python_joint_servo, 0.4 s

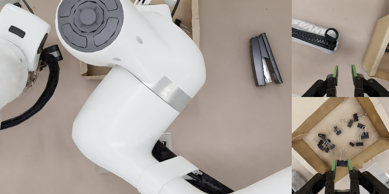R joints 36 18 9 -101 -11 120 87, 479 23 113, 8 -6 -99, -56 -83 0, 25. L joints -39 -13 10 -138 14 131 -55, 444 194 131, 16 6 -98, 34 -94 0, 35. Camera 362 -8 805, 3 -1 -100, 0 -100 1
right.servo_j([0.634, 0.317, 0.154, -1.765, -0.188, 2.102, 1.510])
right.gripper.move(0.025)
left.servo_j([-0.685, -0.220, 0.181, -2.401, 0.249, 2.295, -0.959])
left.gripper.move(0.035)

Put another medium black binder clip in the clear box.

right.servo_j([0.633, 0.313, 0.155, -1.769, -0.185, 2.104, 1.508])
right.gripper.move(0.000)
